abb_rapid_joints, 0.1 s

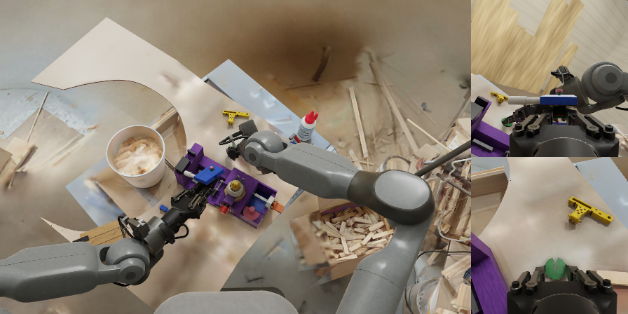R joints 33 57 -87 85 120 -30 25, 643 -63 9, 45 25 -86, 46 -89 -2, 35. L joints 153 30 -89 -133 -99 -30 -26, 451 0 202, 76 -64 -14, -49 -70 52, 22. Camera 70 -43 1113, 44 -2 -90, -3 -100 1
T_ROB_R: MoveAbsJ [32.9,56.7,-86.6,84.6,120.3,-29.9,24.9], vmax, fine, tool0;
T_ROB_R: g_MoveTo 34.7;
T_ROB_L: MoveAbsJ [152.7,29.6,-89.0,-132.7,-98.5,-29.7,-25.7], vmax, fine, tool0;
T_ROB_L: g_MoveTo 21.9;

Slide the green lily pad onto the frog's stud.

T_ROB_R: MoveAbsJ [32.9,56.8,-86.8,84.7,120.3,-29.7,25.1], vmax, fine, tool0;
T_ROB_R: g_MoveTo 0.0;
T_ROB_L: g_MoveTo 0.0;
